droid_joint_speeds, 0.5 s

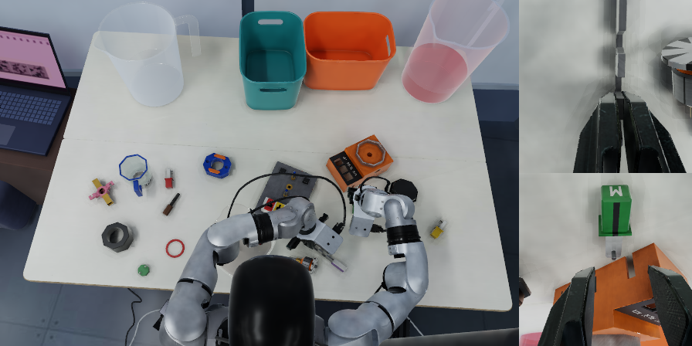R joints -55 -55 25 22 -74 -66 49, 356 -230 46, 42 -4 -90, 14 99 2, 35. L joints -83 0 -72 32 -6 30 -67, 231 -114 15, -20 -28 -94, -82 58 0, 4. Camera -16 21 990, 41 1 -91, 5 -100 1

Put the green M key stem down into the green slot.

[-0.02, 0.07, 0.08, 0.13, -0.22, 0.06, -0.23, 0.56, 0.00, 0.00, 0.00, 0.01, 0.00, -0.02, 0.00, 1.00]
